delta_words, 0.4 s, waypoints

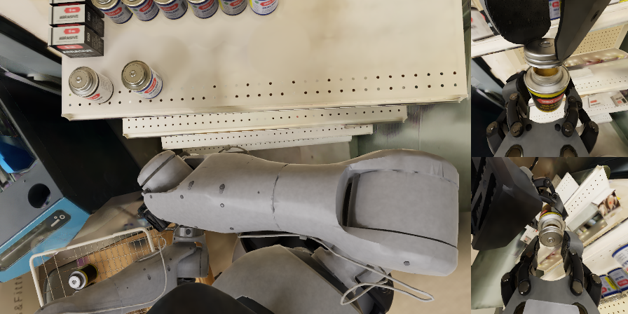R -201 720 5, -18 98 10, -69 -20 70, 43. L -214 791 21, 3 -2 100, 98 18 -2, 67. Camera 715, -13 99 5, 99 13 0

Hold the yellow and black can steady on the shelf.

R left 3 down 16 away 2 tipaway 0 close 43 L right 0 cw 1 tipright 1 close 40
